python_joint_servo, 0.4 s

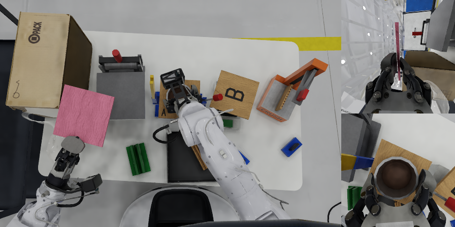R joints -46 -97 59 -78 -87 12 63, 501 5 135, 54 19 -82, 33 -95 0, 102. L joints 91 -31 -65 -91 141 57 1, 357 310 237, 87 -47 17, 17 -4 -98, 6. Camera 300 40 983, 17 0 -99, -3 -100 0
right.servo_j([-0.799, -1.693, 1.029, -1.357, -1.524, 0.217, 1.101])
right.gripper.move(0.102)
left.servo_j([1.593, -0.550, -1.131, -1.586, 2.466, 0.997, 0.017])
left.gripper.move(0.006)

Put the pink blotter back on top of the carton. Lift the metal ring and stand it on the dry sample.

right.servo_j([-0.785, -1.680, 1.011, -1.353, -1.502, 0.232, 1.102])
right.gripper.move(0.061)
left.servo_j([1.769, -0.531, -1.407, -1.585, 2.235, 1.002, 0.320])
left.gripper.move(0.001)
